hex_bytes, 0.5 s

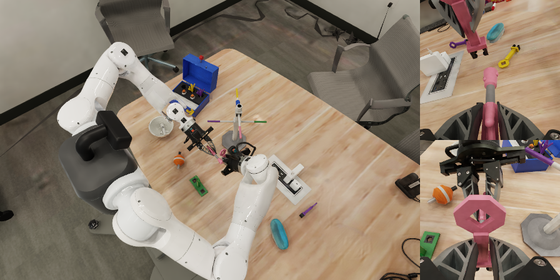R 62 958 480, -47 68 56, 72 -8 69, 12. L 11 1016 537, 66 47 -59, -75 33 -57, 13. Camera 1146, 0 86 51, 100 0 0

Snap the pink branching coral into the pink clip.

800800800800800800FFF88080794680B8B171AEB5
